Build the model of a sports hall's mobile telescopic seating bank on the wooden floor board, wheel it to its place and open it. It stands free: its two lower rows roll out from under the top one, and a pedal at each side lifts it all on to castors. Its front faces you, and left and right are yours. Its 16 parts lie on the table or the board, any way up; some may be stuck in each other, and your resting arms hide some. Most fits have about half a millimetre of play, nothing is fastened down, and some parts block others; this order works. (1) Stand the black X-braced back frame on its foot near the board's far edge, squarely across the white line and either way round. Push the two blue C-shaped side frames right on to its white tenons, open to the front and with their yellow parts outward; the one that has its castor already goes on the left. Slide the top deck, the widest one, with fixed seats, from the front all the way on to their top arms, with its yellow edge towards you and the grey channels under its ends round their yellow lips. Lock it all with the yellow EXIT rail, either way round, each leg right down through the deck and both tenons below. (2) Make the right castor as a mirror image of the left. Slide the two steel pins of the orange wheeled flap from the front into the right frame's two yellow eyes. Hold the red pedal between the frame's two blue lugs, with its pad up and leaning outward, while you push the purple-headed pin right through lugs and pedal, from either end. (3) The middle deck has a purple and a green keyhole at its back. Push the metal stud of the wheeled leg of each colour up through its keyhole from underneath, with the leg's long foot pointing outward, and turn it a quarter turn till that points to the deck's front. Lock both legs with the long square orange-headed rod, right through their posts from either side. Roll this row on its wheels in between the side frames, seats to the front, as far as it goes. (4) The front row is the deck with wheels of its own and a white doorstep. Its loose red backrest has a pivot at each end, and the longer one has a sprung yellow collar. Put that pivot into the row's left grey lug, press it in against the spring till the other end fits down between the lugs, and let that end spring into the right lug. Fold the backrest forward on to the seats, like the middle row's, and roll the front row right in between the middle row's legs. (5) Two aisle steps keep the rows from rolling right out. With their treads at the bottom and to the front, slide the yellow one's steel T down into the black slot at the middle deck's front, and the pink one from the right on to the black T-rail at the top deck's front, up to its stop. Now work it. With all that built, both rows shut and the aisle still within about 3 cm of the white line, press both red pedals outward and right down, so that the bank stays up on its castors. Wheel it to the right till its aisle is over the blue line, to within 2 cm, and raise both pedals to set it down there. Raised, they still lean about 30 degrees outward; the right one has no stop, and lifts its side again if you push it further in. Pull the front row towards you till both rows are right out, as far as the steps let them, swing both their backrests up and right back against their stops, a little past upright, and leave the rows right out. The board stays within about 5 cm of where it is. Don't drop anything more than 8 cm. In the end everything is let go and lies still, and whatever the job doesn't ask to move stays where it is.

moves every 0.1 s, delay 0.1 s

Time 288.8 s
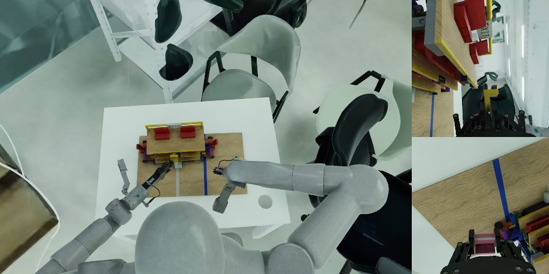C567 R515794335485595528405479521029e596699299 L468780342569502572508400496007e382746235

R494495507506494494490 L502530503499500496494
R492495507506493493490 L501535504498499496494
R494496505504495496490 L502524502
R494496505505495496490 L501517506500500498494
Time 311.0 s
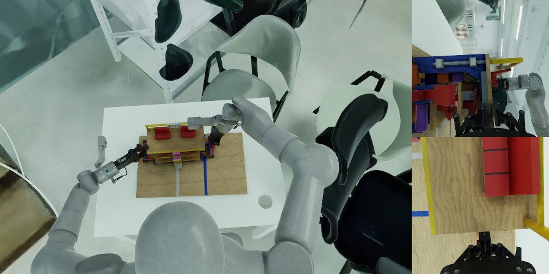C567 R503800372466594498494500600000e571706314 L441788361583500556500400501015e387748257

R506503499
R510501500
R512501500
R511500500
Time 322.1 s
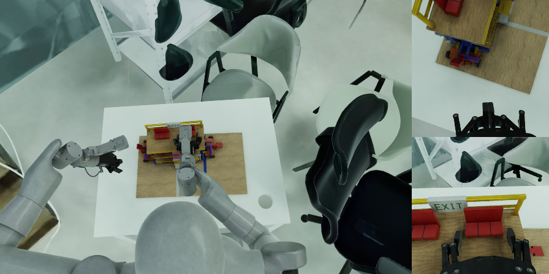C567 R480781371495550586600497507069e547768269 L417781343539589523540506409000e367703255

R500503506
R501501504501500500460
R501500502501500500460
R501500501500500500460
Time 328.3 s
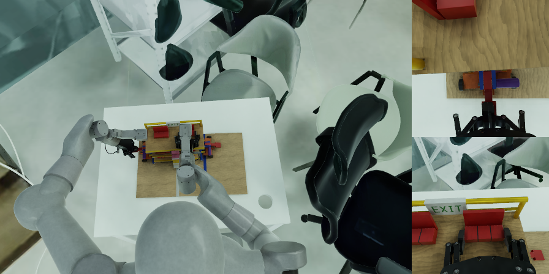C567 R480781373495549587600498507059e546768270 L424808367537593509507507400000e390714290

R502503499 L501508499
R502503499 L501508499
R501502499 L501508499
R501502499 L502508499
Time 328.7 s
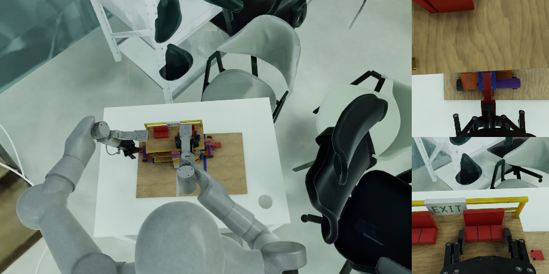C567 R480781373495549587600498507059e546768270 L424811367536593509507507400000e391715291

R500502499 L503508499
R499502499 L502507498
R498502499 L500500500
R498502499
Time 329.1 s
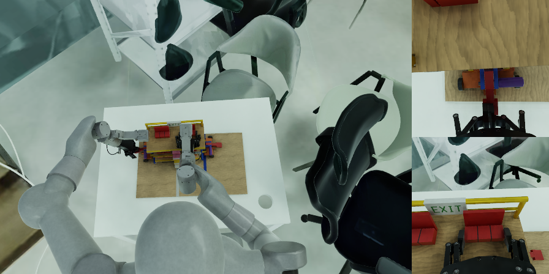C567 R481781373496549587600497506059e546768270 L424811368537593509507507401000e391716291

R498502499
R498502499
R498502499 L496490499
R498502499 L492479498
R498502499 L492482501
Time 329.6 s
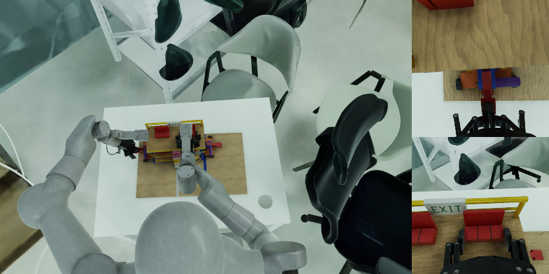C567 R481781373496549587600497506059e546768270 L423808367536593508507506400000e391715291

R498502499 L496492502
R498502499 L499498500
R498502499 L499498501
R498502499 L499498501
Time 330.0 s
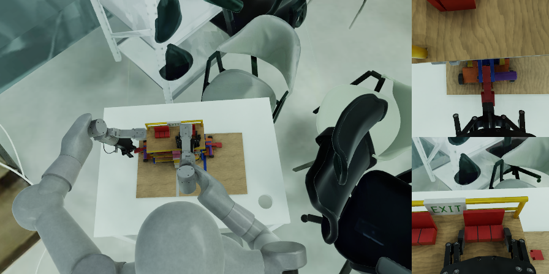C567 R481781373496549587600497506059e546768270 L423806367536593508507506400000e389713290

R498502499 L499498501
R498502499 L499498501
R498502499 L499498502
R498502499 L499499502
R498502499 L499499502
R498502499 L499498501
R498502499
R498502499
R498502499 L499499501
R498502499 L499499501
R498502499
R498502499
R498502499
R498502499
R503501499 L507499501
R508501500 L514499502
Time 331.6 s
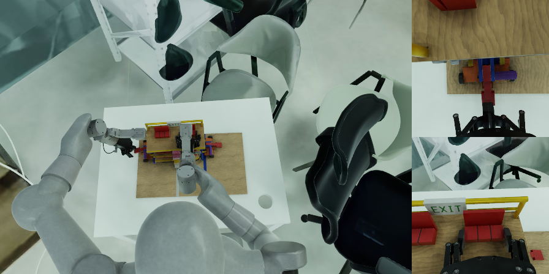C567 R481781373496549587600497506059e547768270 L423806367536593509507506400000e389713290

R513500500 L520499502
R516500500501500500490 L521499501
R520500501 L521500501
R524500501 L521500501
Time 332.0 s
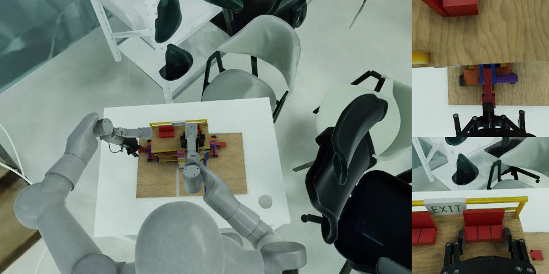C567 R487781374496549587600497506059e552768269 L430806368536593509508507400000e391713291

R527500501 L521499501
R527500501 L521499500
R527500500 L521499501
R526500500 L521500501
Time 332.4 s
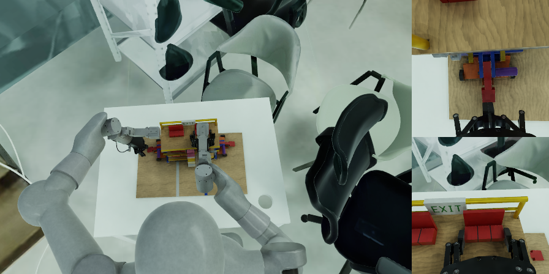C567 R498781375496549587600497506059e560767267 L437806368536593509507506400000e393713293

R524500500 L519500501
R520500500 L517500500
R516500500 L514500500
R509500500 L509500500
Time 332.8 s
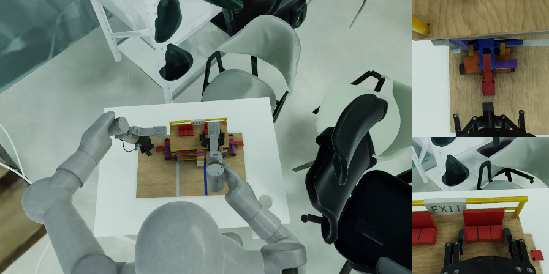C567 R506781375496548587600497506059e566767265 L443806369536593509507507400000e394714294

R507500500 L504500499
R507500500 L502500499
R508500499
R508500499
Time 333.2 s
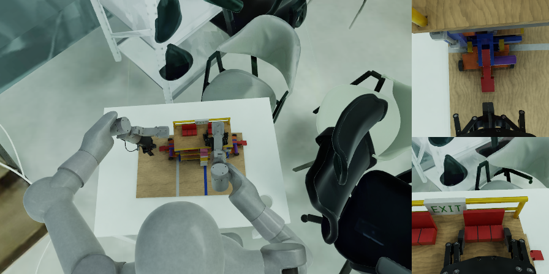C567 R509781375496548587600497506059e569766264 L444806369536593509507507400000e395714295

R507500499
R506500500e501501496
R505500500
R502500499
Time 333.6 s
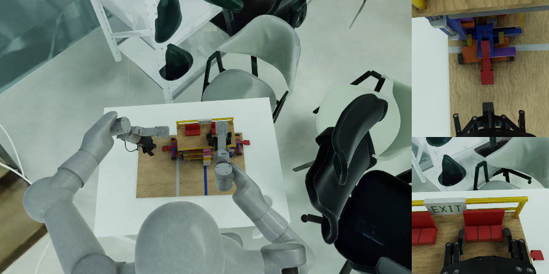C567 R512781376496549587600497506059e570766263 L444806369536593509507507400000e395714295

hold
hold
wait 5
L507498500499500495540
L513496500497500492540
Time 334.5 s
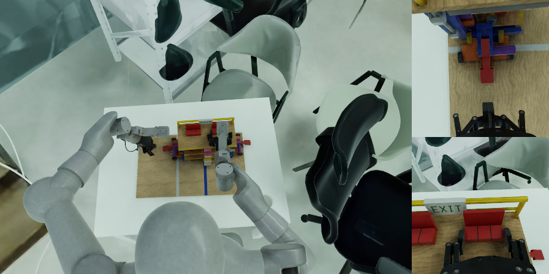C567 R513781376496548587600497506059e570766262 L446805369539592508507506400008e395714295

L512496500497500492532
L507498500498500496512
L504502500499500498500
L506504500
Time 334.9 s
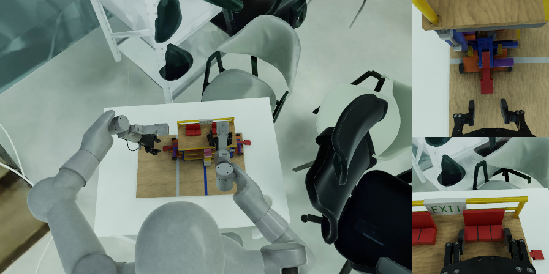C567 R513781376496548587600497506059e570766262 L449804369545589506508503400039e397716295

L507505499499500498500
L507504500499500498500
L506504500499501498500
L506504500499501498500
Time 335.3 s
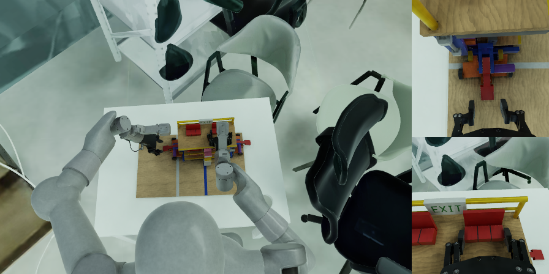C567 R513781376496549587600497506059e570766262 L452806369548588505508502400040e398717296

L503503500
hold
hold
hold
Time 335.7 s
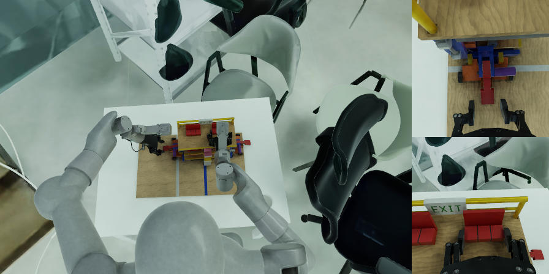C567 R512781376496549587600497506059e570766262 L452807369549587505508501400040e400718297

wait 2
L503505500
L505509500
L506510500
L502506500
L502505500
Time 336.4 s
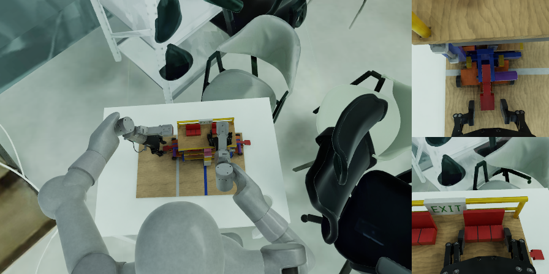C567 R512781376496549587600497506059e570766262 L454810369549587504507501400040e402720297

L502506500
L503507500
L502508500
L502507500
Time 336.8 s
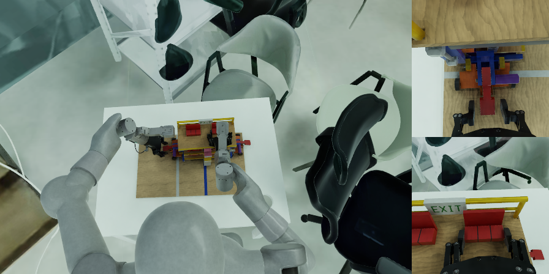C567 R512781376496549587600497506059e570766262 L455811369549587504507501400040e403721298

L501504500499500501494
L500502501499500501494
L499501500500500500489
L499500500500500500489
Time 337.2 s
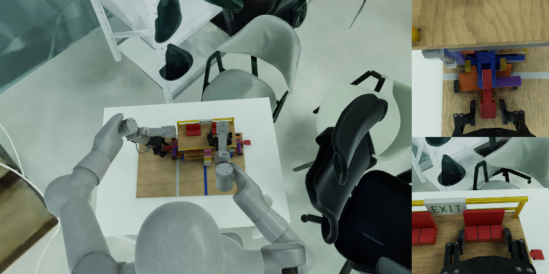C567 R512781376496549587600497506059e570766262 L456813369549587503507500400034e404722298

L498500500500500500489
L499500500500500500489
L499500500500500500489
L499500500500500500489
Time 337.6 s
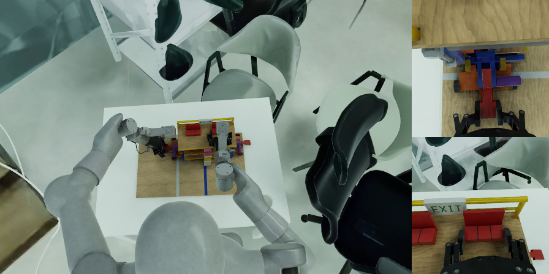C567 R512781376496549587600497506059e570766262 L456813369549587503507500400022e404722298

L499500500500500500494
L499500500500500500494
L499500500500500500494
L500500500500500500504
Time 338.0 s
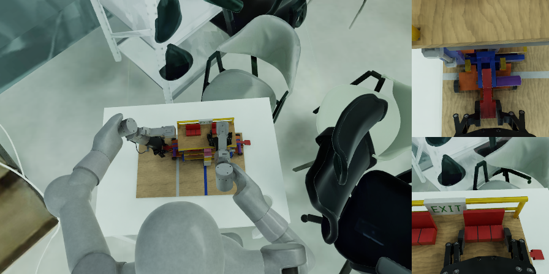C567 R512781376496549587600497506059e570766262 L456813369549587503507500400022e404721298

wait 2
L498494500
L496487500
L498482501
L501480502
L506481503501500503500
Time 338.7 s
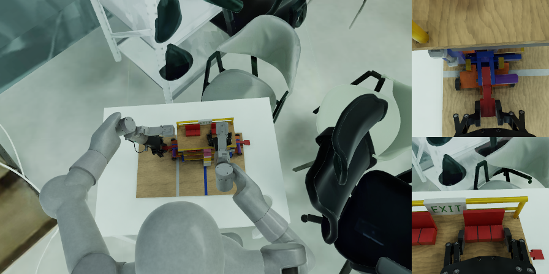C567 R512781375496549587600497507059e570766262 L455809368548588503507499400022e402719298

L509483503501500505500
L509487503501501503500
L509491502501501508500
L509493501500500514500
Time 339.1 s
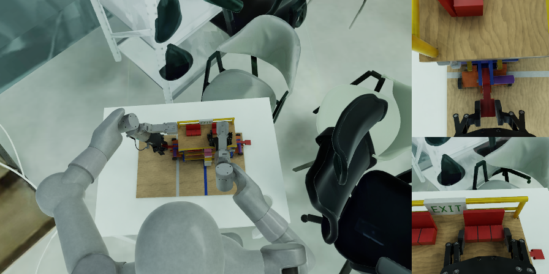C567 R513781376496549587600496506059e570766262 L456805369542591503508500400022e402716299

L509494501500501509500
R498500500 L509495502500502510500
R497501500500500499490 L508495501500501514500
R496501500 L510495501500501517500
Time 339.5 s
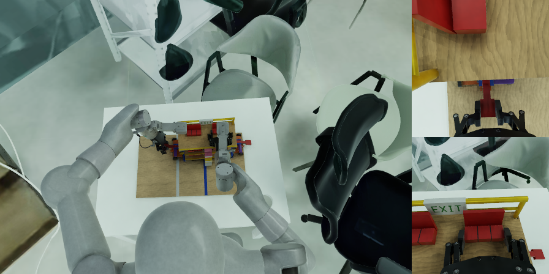C567 R513781376497549587600496506059e570766262 L457803369522598501508500400022e409711303

R495501500 L510495501500501517500
R496501499500499499490 L510496501500501510500
R495501499500499498490 L508498500
R495501499 L506499500
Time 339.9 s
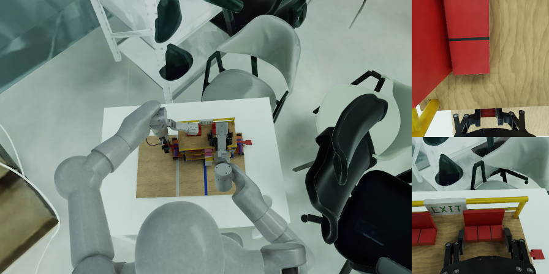C567 R513781376498548588600494505059e570766263 L459802369506600500508500400022e416708306

R495502499 L506499500
R495502499 L505499500
R495502499 L505499500
R495502499 L505499500
R495501498 L505499500
R495501498 L505499500
R495502498 L505499500
R495502498 L503500500500501500517
R495501498 L500500500500500500517
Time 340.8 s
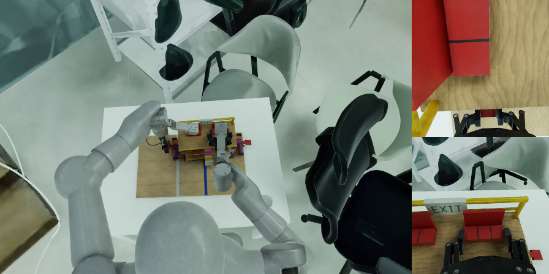C567 R512782376499548588600493505059e570766263 L459802369506600500508500400025e416708306

R497501499 L497493500500500500513
L496485500
R498500500 L498481501
R498500500 L499481501
